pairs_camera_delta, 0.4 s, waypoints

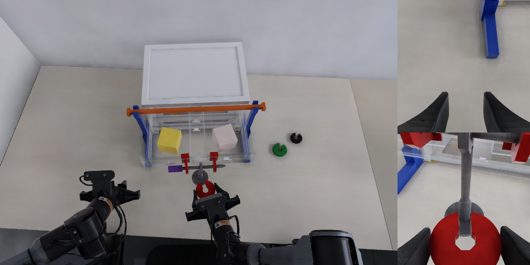R 23 184 804, -27 -54 80, 95 -28 13, 62. L -247 161 783, 0 -21 98, 100 -2 -1, 31. Camera 937, 0 -41 -91

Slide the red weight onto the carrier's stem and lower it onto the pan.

R: position x=-3 y=-12 z=-2 rotation rx=+1.5 ry=-0.4 rz=+0.2 grip=-41 | L: position x=+0 y=+0 z=+0 grip=+1
